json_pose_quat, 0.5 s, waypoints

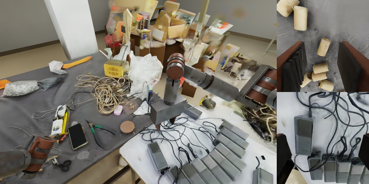R 520 -125 178, -1 0 -100, 44 -90 0, 72. L 338 681 26, 0 1 -100, 90 43 0, 32. Base. Camera 152 0 691, 76 -1 -65, -2 -100 -1
{"right": {"position": [0.520, -0.125, 0.178], "rotation": [0.000, -0.975, -0.224, 0.003], "gripper": 0.072}, "left": {"position": [0.338, 0.681, 0.026], "rotation": [0.002, -0.536, -0.844, -0.004], "gripper": 0.032}, "base": [0.000, 0.000, 0.000]}

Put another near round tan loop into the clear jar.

{"left": {"position": [0.339, 0.681, 0.017], "rotation": [0.004, -0.535, -0.845, -0.005]}}
